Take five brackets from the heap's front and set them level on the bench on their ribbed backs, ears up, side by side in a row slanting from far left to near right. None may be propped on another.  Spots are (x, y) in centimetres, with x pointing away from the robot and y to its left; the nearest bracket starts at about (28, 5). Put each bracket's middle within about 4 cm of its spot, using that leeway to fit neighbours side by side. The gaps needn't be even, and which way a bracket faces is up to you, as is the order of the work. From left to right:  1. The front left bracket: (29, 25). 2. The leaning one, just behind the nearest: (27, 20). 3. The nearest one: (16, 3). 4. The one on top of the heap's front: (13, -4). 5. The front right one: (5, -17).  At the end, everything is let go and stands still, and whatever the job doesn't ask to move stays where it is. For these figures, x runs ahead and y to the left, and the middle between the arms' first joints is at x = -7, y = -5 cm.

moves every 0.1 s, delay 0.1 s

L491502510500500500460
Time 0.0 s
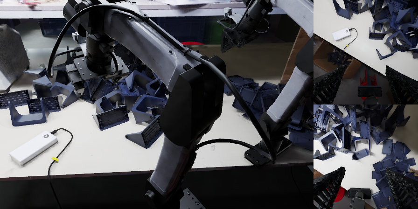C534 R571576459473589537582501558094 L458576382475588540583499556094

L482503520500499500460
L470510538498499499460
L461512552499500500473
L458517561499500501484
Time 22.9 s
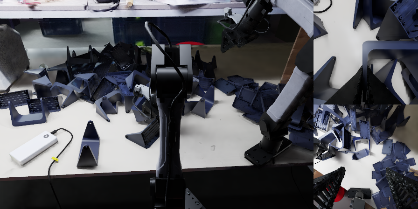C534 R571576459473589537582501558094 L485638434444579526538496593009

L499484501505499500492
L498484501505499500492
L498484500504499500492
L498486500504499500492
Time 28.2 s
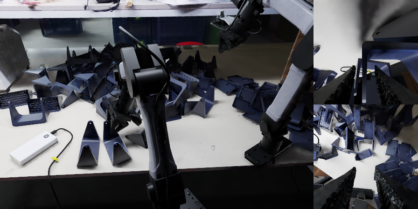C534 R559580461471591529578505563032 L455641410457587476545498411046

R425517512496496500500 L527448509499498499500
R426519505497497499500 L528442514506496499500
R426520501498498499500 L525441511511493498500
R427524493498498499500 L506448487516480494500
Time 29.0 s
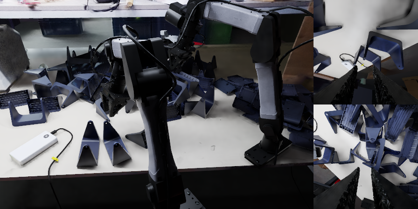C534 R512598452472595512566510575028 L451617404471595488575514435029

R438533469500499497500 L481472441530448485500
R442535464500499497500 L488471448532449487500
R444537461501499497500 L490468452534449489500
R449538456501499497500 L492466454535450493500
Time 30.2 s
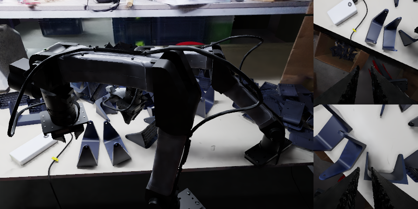C534 R474628410480598503552508585028 L441604360486596525589501545028

R498504505503503500500 L498488508506498505500
R498504505503503499500 L498489506505498505500
R500505505503503499500 L499491504503499503500
R500505504503502499500 L499496502
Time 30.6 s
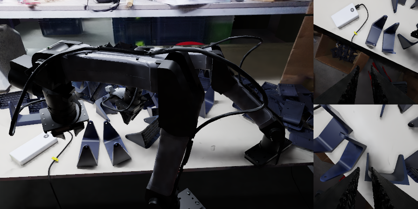C534 R473628411479598505553507584028 L440601361482594529588503548028

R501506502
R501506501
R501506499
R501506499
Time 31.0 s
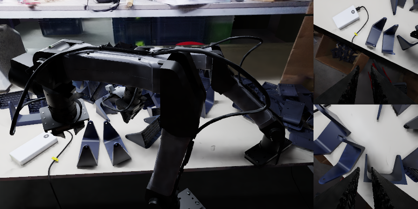C534 R473628412479597507554506584028 L440601361482594529588502548028

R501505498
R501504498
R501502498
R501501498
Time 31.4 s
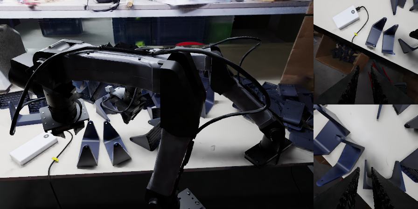C534 R473629412480598507554505584028 L440601361482594529588502548028

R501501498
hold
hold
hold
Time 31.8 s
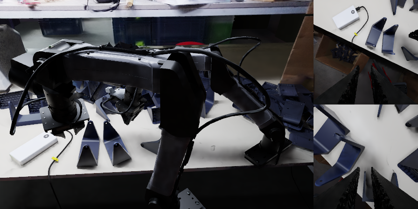C534 R473630411480598507554505584028 L440601362482594529588502548028

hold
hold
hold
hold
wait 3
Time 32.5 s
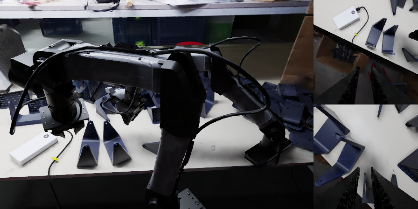C534 R473630411480598507554505584028 L440601362481594529588503548028

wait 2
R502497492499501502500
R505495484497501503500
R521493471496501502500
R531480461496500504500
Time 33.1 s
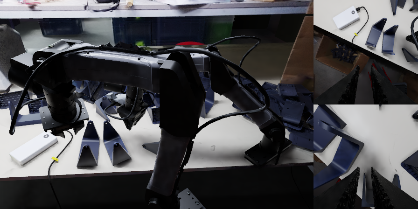C534 R478637408487599506555502584028 L440601362481594529588502548028

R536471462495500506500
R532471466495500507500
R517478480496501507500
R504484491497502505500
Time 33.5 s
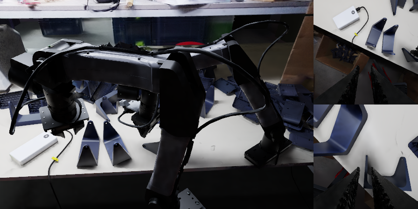C534 R492634397488599504553503585028 L440601362481594529588502548028

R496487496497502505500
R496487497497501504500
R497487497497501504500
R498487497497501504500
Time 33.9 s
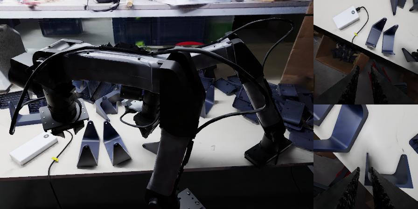C534 R491633397486599504553504585028 L440601362481594529588502548028

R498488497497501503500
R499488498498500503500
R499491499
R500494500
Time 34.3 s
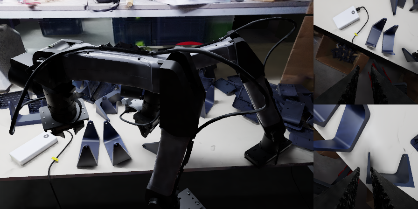C534 R491631396484599502554507584028 L440601362481594529588502548028

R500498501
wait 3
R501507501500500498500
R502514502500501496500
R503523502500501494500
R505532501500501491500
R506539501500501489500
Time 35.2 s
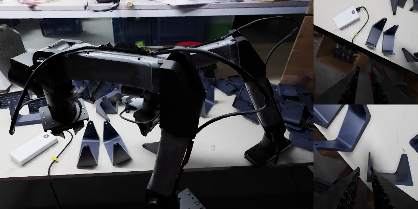C534 R490630396483599502554507584028 L440601362481594529588503548028

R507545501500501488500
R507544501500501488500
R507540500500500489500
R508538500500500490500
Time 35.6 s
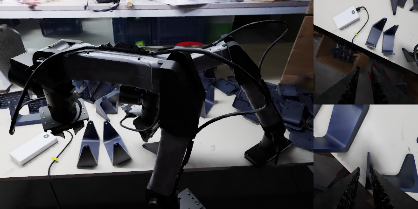C534 R492639396491600502554503584028 L440601362481594529588503548028

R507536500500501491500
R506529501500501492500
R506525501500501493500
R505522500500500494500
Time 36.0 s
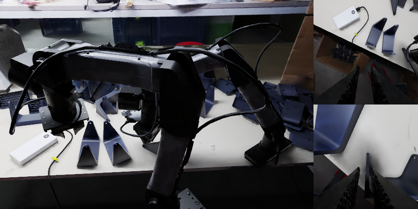C534 R492643396495600502554501584028 L440601362481594529588503548028

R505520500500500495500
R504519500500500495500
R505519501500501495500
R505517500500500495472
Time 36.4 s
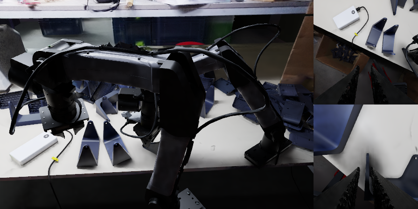C534 R492644396496600502554501584028 L440601362481594529588503548028

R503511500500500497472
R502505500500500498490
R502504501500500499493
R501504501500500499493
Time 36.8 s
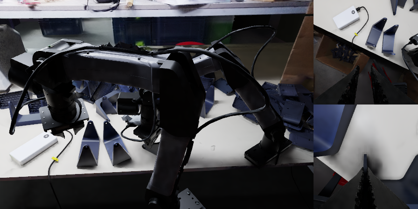C534 R493647396498600502554499584008 L440601362481594529588503548028

R501504500500500499493
R500499500
R499495500500500501493
R498489500500500503493
R497483500500500504493
R496478500500500506493
R495474500500500507493
R495474500500500507493
R495474500500500507493
R495474500500500507493
R495474500500500507493
R496476500500500506493
R497481500500500505493
R499490500
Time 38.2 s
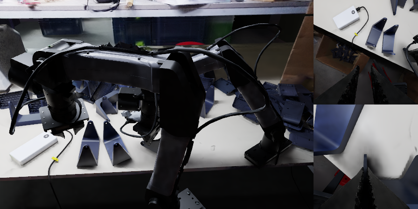C534 R492642396493600502554502584008 L440601362481594529588503548028

hold
R501503500
R501503500
R501503500
R501503500
R501503501
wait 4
